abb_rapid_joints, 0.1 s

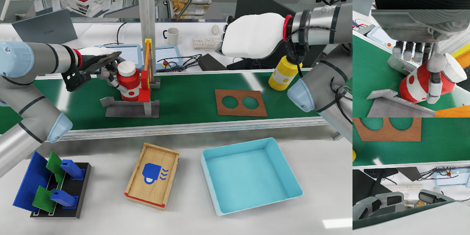R joints 72 -58 93 -21 -235 25, 717 -217 402, 48 -11 -87, 8 99 -8, 21, tips -26 101 205, -24 140 209, -33 93 138, -54 91 136, -77 93 132. L joints -55 -127 -88 -140 255 -129, 724 148 269, -22 -69 -69, 97 -10 -21, 89, tips 5 73 206, 5 184 204, 21 107 130, 41 110 127, 63 116 119. Camera 182 11 825, 56 -6 -83, -4 -100 5
T_ROB_R: MoveAbsJ [72.0,-57.5,92.8,-20.9,-235.0,24.7], vmax, fine, tool0;
T_ROB_R: g_MoveTo 20.9;
T_ROB_R: Set_thumb [-26.1,100.7,205.1];
T_ROB_R: Set_index [-24.0,139.5,208.8];
T_ROB_R: Set_middle [-33.3,93.0,137.8];
T_ROB_R: Set_ring [-54.1,90.8,136.1];
T_ROB_R: Set_little [-76.9,93.2,131.9];
T_ROB_L: MoveAbsJ [-55.3,-127.1,-88.2,-139.8,255.4,-128.6], vmax, fine, tool0;
T_ROB_L: g_MoveTo 89.3;
T_ROB_L: Set_thumb [5.1,73.1,206.1];
T_ROB_L: Set_index [4.6,183.8,204.5];
T_ROB_L: Set_middle [20.7,106.6,130.4];
T_ROB_L: Set_ring [41.3,109.5,126.7];
T_ROB_L: Set_little [62.7,115.6,119.1];

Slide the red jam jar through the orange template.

T_ROB_R: g_MoveTo 26.0;
T_ROB_R: Set_thumb [-26.1,101.1,204.9];
T_ROB_R: Set_index [-24.0,139.4,208.7];
T_ROB_R: Set_middle [-33.3,93.0,137.9];
T_ROB_R: Set_ring [-54.1,90.8,136.3];
T_ROB_L: MoveAbsJ [-57.3,-127.4,-89.2,-138.4,253.5,-128.4], vmax, fine, tool0;
T_ROB_L: g_MoveTo 98.6;
T_ROB_L: Set_thumb [5.1,73.2,206.1];
T_ROB_L: Set_index [4.6,183.7,204.5];
T_ROB_L: Set_middle [20.7,106.6,130.2];
T_ROB_L: Set_ring [41.2,109.5,126.6];
T_ROB_L: Set_little [62.6,115.6,118.9];
